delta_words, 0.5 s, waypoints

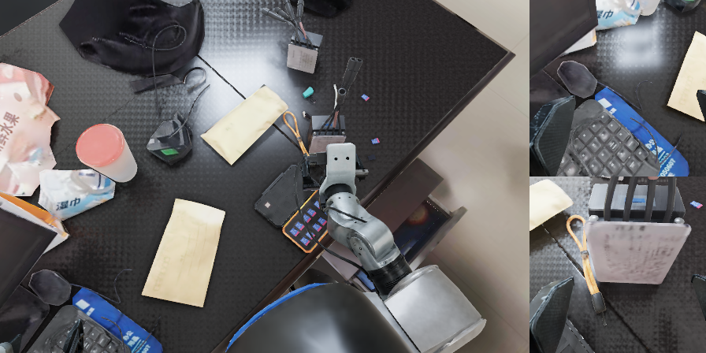R 126 675 305, -4 45 89, 100 -1 5, 82. L -300 559 -20, -10 59 80, 98 -9 19, 82. Camera 722, 0 93 36, 100 0 0

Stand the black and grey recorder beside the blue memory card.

R left 1 down 3 away 43 tipaway 1 cw 3
